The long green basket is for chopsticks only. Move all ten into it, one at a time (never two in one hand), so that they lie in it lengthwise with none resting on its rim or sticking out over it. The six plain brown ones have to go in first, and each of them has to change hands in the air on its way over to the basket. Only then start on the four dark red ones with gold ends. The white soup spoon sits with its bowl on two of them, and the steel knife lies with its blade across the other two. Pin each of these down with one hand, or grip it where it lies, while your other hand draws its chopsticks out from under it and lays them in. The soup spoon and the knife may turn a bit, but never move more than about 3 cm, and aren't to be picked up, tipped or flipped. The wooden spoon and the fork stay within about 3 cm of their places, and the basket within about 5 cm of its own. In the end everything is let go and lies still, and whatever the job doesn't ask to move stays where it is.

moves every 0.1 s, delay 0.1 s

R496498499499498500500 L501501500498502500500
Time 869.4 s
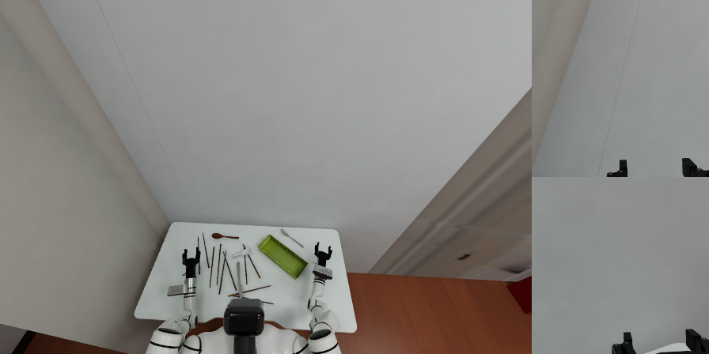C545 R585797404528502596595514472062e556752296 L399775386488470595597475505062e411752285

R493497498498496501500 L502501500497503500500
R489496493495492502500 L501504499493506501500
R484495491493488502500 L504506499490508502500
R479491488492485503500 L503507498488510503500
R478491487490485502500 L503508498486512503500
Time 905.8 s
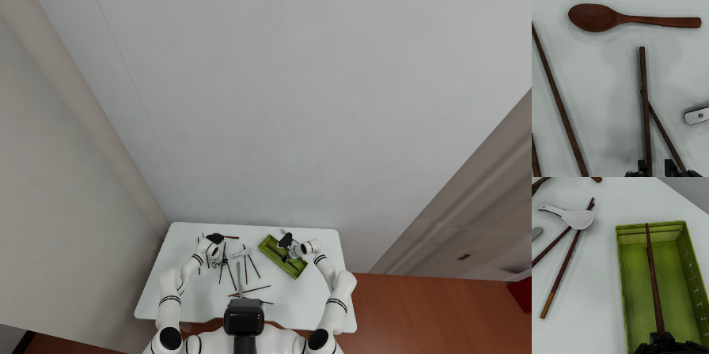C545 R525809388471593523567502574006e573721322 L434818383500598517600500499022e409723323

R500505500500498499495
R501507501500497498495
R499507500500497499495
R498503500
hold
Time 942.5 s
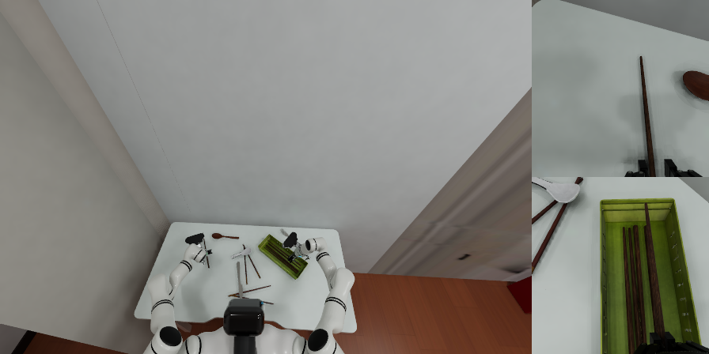C545 R535811389475595520564500577006e571719323 L406818399485590541594499535022e400725318

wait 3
R500507500 L500504501
R500513501 L499508502
R499519500 L500511504
R497521500 L501512505
R497517499 L502509505
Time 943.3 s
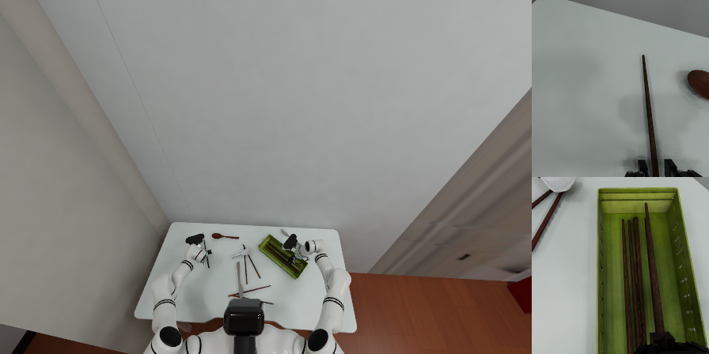C545 R535817390476595520563500577006e569721323 L405821400485590541594500535022e403726319

R497511499 L502506504
R497505500500500501514 L502504503500500500491
R498501500500500501509 L502504501500500500491
R499499501500501500506 L503503501500500499494
L501502500
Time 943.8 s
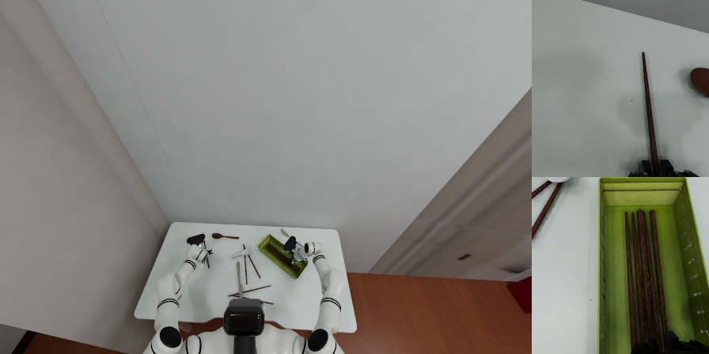C545 R535822389475595520563500577015e566724323 L406824401485590541594500535014e407727320

R500493501 L501502500500500500487
R500487500 L501503500500500500488
R498477499500501501500 L501495501
R496469497500502501500 L501489499
R498477499 L498490500
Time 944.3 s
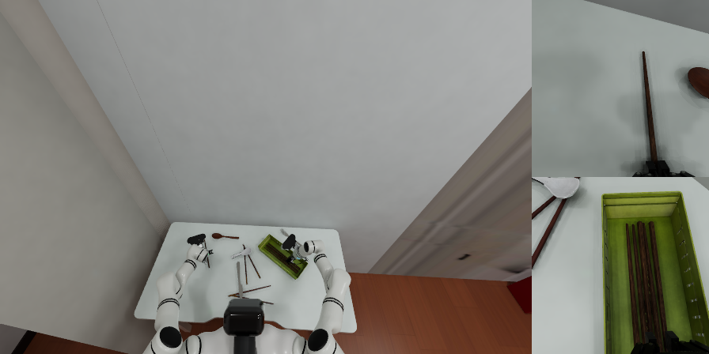C545 R532815389474594520565501576015e569721323 L407823401485590541594500535005e406726320

R488477494499506503514 L501481497500501499496
R473470489498513507514 L509468495501502497496
R469472489499511507509 L515466495502504495496
R477482491499509505500 L516472492501504495496
R478485491498509504500 L520476490500504494496
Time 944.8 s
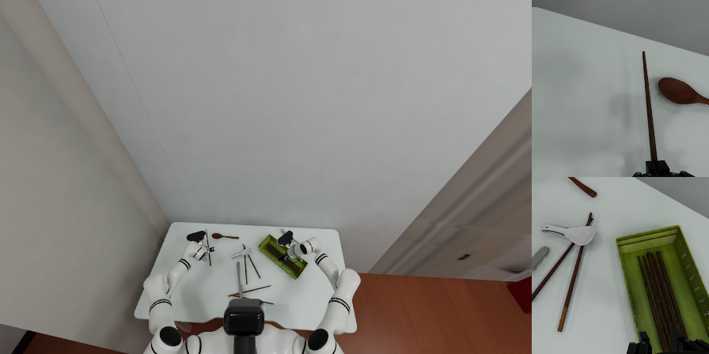C545 R522802386469592523575509566028e576717322 L412812400491590543595495531005e398723318

R485491494499505503500 L513485495500502496496
R485490495500505503500 L513487494501502496496
R480487493499509504500 L522483491501504494496
R473484491499509505500 L528479490501506492496
R484490495500505503500 L514488494500503495496
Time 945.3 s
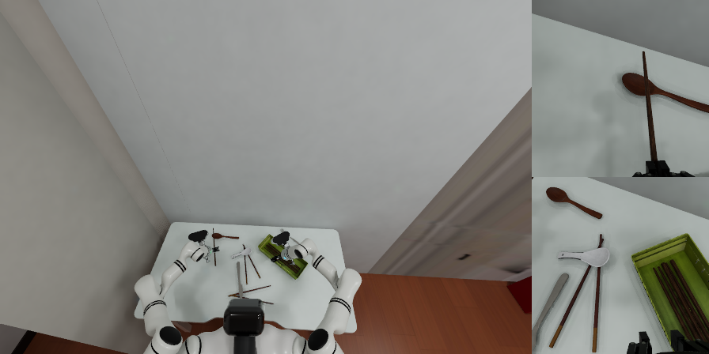C545 R510795382465590526584518552028e576716322 L425801396505589544596484523005e392720315

R484491494500505503500 L514488494500503496496
R479487493498509505500 L522484491501504494496
R473484490498508506500 L529479490502506492496
R483490494500505503500 L515488493500503495496
R483491493500505503500 L515488494500503496496
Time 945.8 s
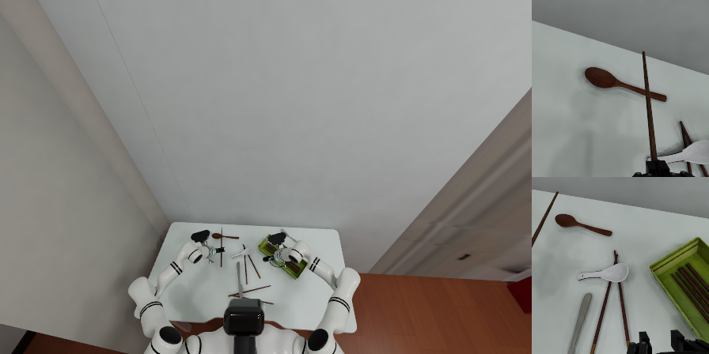C545 R500789379462588529588526540028e575716323 L436793392517588545595473515005e388719313

R478488492499508504500 L523483492501505494496
R472484491499509505500 L530478491502506492496
R482489494500505503500 L516488494501503495496
R482490494500504503500 L517488494501503495496
R478488493498509505500 L523483492501504494496
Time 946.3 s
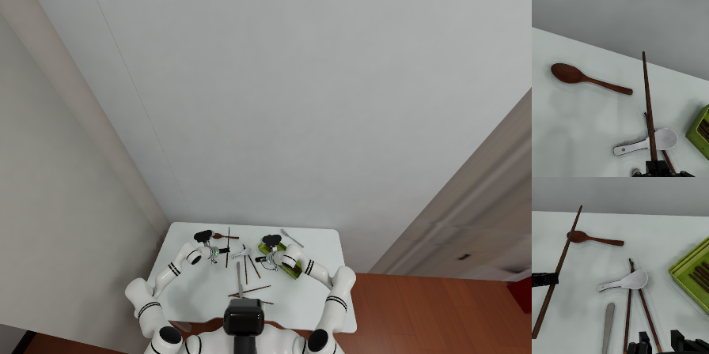C545 R491783375460585533591532527028e571716324 L447786388529585544593464507005e387718312

R471483490499509506500 L530478491501506492496
R482490493500505503500 L517486495500504495496
R480489493499505504500 L516487496501503496496
R476486492498509505500 L520485495501504495496
R472484490499508505500 L523484493501505494496
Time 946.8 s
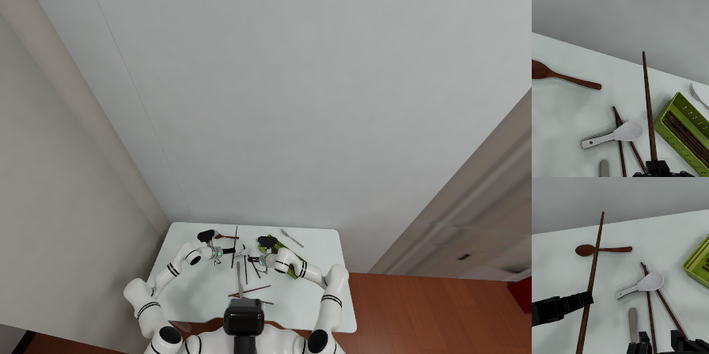C545 R480777372458583537591541512028e565718327 L457778385540581543590456500005e386717312

R483491493500504503500 L514489497501502496496
R486493495500503502500 L508493498501501498496
R487492496500505503500 L506495499501501498496
R485491495500504503500 L506495499
R489494496499503502500 L506496499500501498496
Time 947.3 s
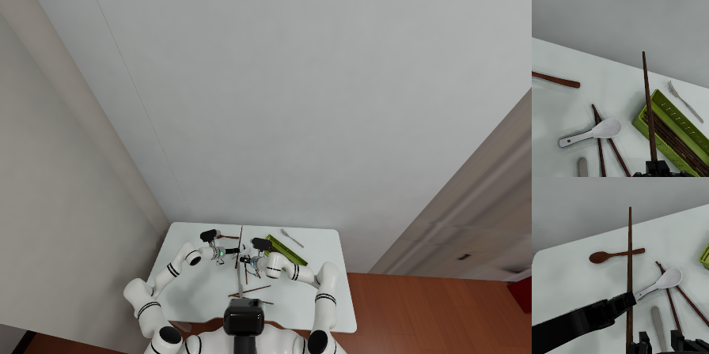C545 R471772369457580541589546502028e558718329 L463774383546578542587451497005e387717312

R491495497500503501500 L505496499
R494496498500503501500 L503497500
R494496497500502501500 L502498500
R494496498500502501500 L501498500
R493496498500502502500
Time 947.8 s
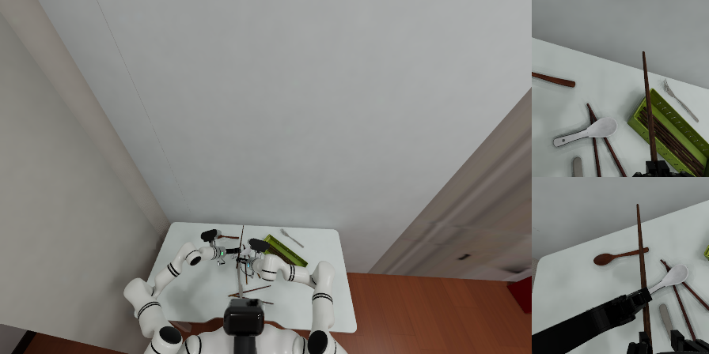C545 R467770368457580542587549498028e554719330 L465773382547578542587450496005e387717313

R494497498
R498498498
hold
hold
hold
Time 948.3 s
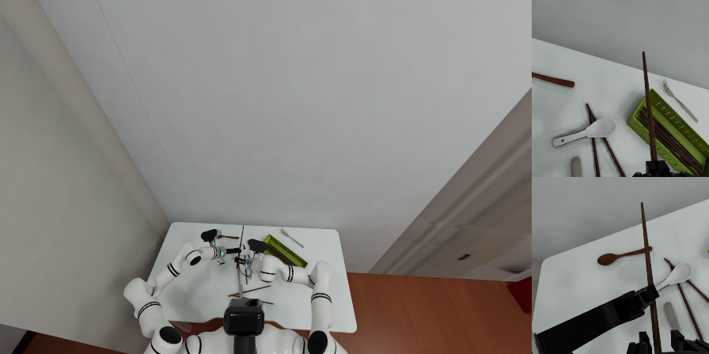C545 R466769367456579543587550497028e552719330 L465773382547578542586450496005e387717313

hold
R498503502
R496507504
R493512506
R492515507499501500500
R494513505
R495509503
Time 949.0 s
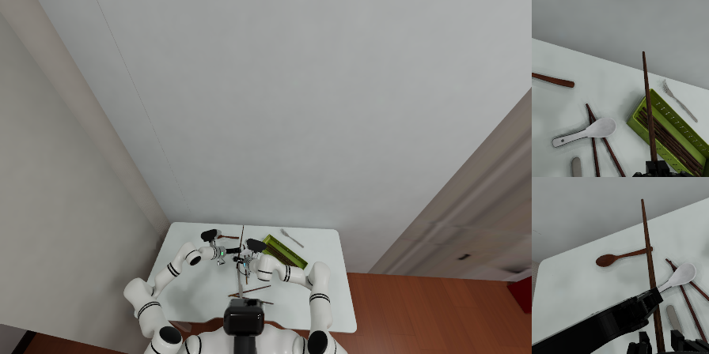C545 R463773370457579543587550496028e550720329 L465773382547578542586450496005e387717313

R497504502500500500472
R499502501500500500472
R500501500500500500484
R500500500500500500494
R500500500500500500494
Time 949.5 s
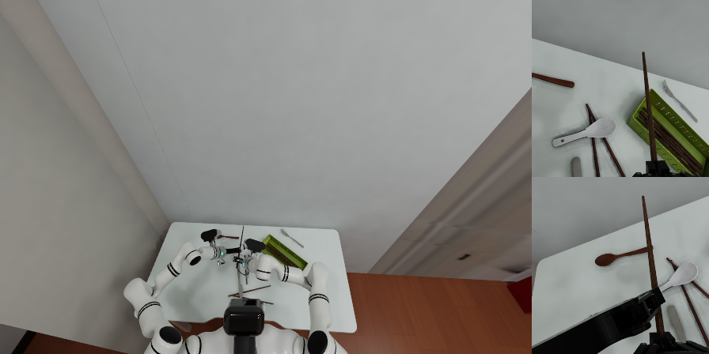C545 R463775371457579543587550495007e549721329 L465773382547578542586450496005e387717313

R500500500500500500494
hold
hold
L500500499500501500518
L500500499500501500518
L500501500500500500514
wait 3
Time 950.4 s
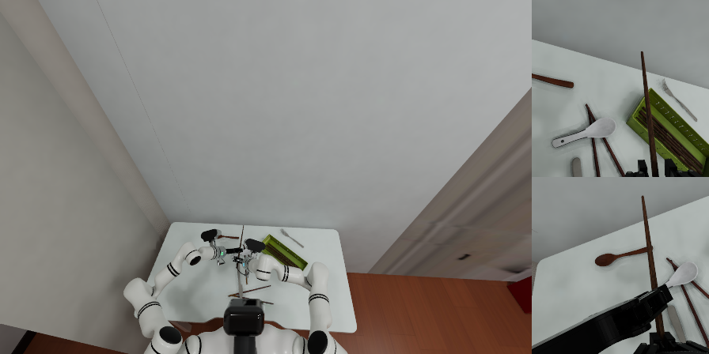C545 R463775371457579543587550495007e549721329 L465773382547578542586450495022e387717313

hold
L498496497
L495491495
R505503500500498499494 L487482490
R510505501501496499494 L482477486
R520508503501495497494 L485501487497498506507
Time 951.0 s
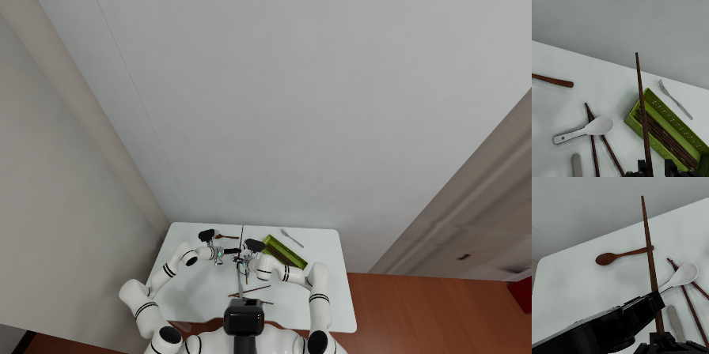C545 R463775371456579542587549498007e551721329 L462768379548577541586449495022e385715312

R526510503501493496494 L491527490494497510507
R526510504502494496494 L499531492495498510505
R530511504502493495494 L502528496496498509500
R533512504502491495494 L503532496495499509500
R537513506502492495494 L503532496495499509500
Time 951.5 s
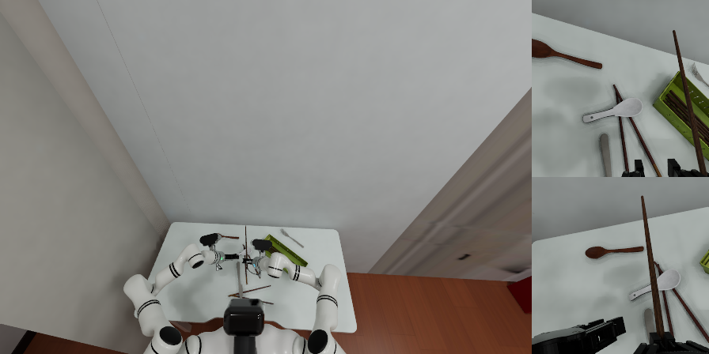C545 R475780372456581539590542513007e562720326 L459780375533587536593463503029e388714315

R537514505502491494494 L504532496495498509500
R536514505502491494494 L504533496495498509500
R536513506501492495494 L504533495495499508500
R537514505501492495494 L504532495495499508500
R538514505502492494494 L504533496494498509500
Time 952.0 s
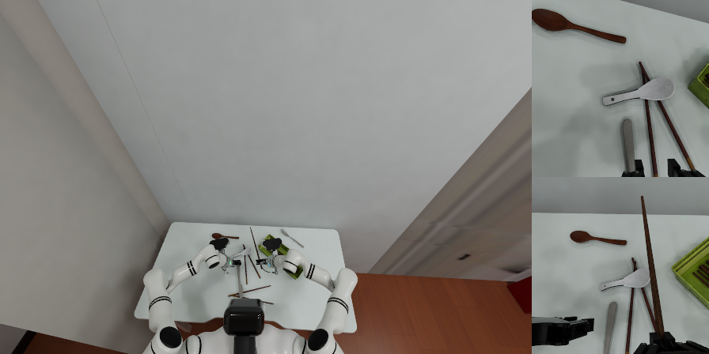C545 R492786374458584535589532532007e575717322 L459798373517594528597479510029e400718321

R537514505502492494494 L505532496495498509500
R536513505502491495494 L505528497496499508500
R537513505502492495494 L504526498496499507500
R536514505501493495494 L503523501496499506500
R535514505502492494494 L504517501497500504500
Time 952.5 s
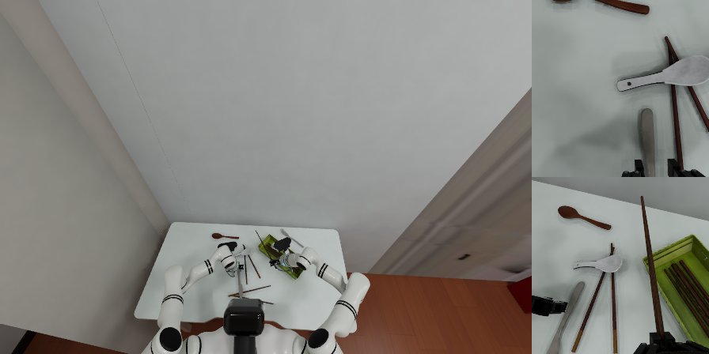C545 R509793376460586531584521550007e584714317 L458813372502598520599495515029e414722325

R536513504502491494494 L505511500498500502500
R535513503501491495494 L503508500499500502500
R535514504501492495494 L502504500
R533514504502492495494 L502501501
R529512504502493496494
